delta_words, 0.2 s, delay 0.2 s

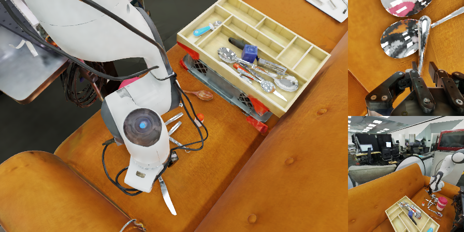R -57 701 166, 1 100 0, 92 -1 39, 27. Camera 730, -1 89 46, 100 1 0

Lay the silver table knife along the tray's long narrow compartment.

R left 2 down 12 near 2 cw 1 open 1
